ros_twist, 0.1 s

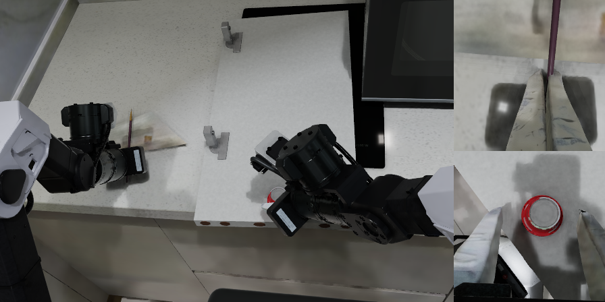R 328 95 64, 44 55 -71, 79 -62 0, 59. L 416 405 8, 58 12 -80, 20 -98 0, 4. Camera -13 12 696, 54 24 -81, 14 -97 -19

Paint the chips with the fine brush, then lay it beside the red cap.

right_twist: {linear: {x: -0.050, y: -0.064, z: 0.039}, angular: {x: 0.00, y: -0.42, z: 0.50}}
right_gripper: {position: 0.099}
left_twist: {linear: {x: -0.021, y: -0.009, z: 0.086}, angular: {x: 0.01, y: 0.05, z: -0.01}}
left_gripper: {position: 0.000}
